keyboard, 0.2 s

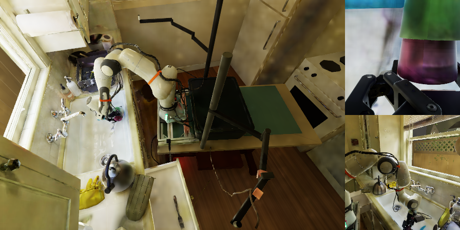R -497 1242 842, 40 91 13, 86 -42 30, 75. Camera 1273, 0 81 58, 100 0 0

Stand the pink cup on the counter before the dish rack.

> r13 s22 k1 j4 x40
